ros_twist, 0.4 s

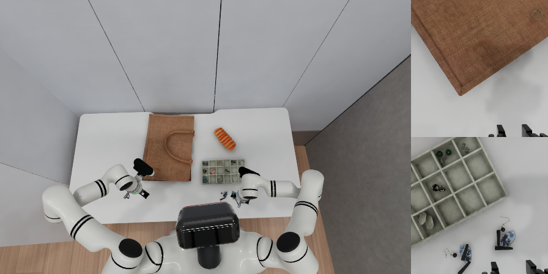R 199 -157 67, 0 0 -100, -44 -90 0, 41. L 244 298 107, 0 0 -100, -63 -78 0, 27. Camera 68 11 1303, 35 -1 -94, -4 -100 0

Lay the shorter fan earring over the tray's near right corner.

right_twist: {linear: {x: 0.009, y: -0.005, z: -0.050}, angular: {x: 0.00, y: 0.00, z: 0.00}}
right_gripper: {position: 0.042}
left_twist: {linear: {x: 0.000, y: 0.000, z: 0.000}, angular: {x: 0.00, y: 0.00, z: 0.00}}
left_gripper: {position: 0.026}
